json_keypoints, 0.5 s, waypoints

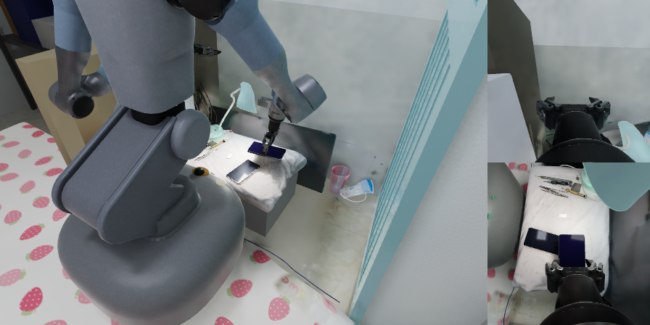R 443 -138 140, -3 16 -99, 99 13 0, 79. L 542 214 496, 96 -14 -24, -15 -99 0, 104. Camera -499 -594 905, 66 41 -63, 53 -85 1
{"right": {"points": [445.6, -157.3, 257.9, 393.5, -143.8, 139.8, 491.6, -131.4, 139.4]}, "left": {"points": [426.5, 231.4, 524.0, 532.6, 153.1, 495.4, 551.0, 275.4, 496.0]}}

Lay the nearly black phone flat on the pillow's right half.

{"right": {"points": [498.7, -178.4, 246.4, 455.5, -160.5, 128.1, 539.7, -156.1, 128.1]}}
